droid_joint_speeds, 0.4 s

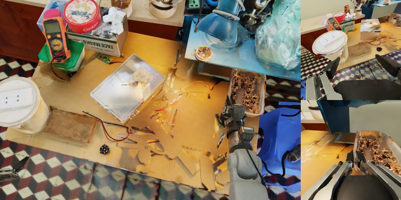R joints -44 56 4 67 39 -6 -3, 700 -311 55, 90 15 -40, 16 -99 0, 11. L joints 119 -73 -72 -135 -24 27 34, 302 343 196, 80 -18 -58, -25 -97 -4, 100. Camera 244 -103 992, 37 9 -93, 24 -97 0

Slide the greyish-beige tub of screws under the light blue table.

[0.36, 0.18, -0.08, -0.44, -0.08, 0.03, -0.10, 1.00, 0.00, 0.00, 0.00, 0.00, 0.00, 0.00, 0.00, 0.00]
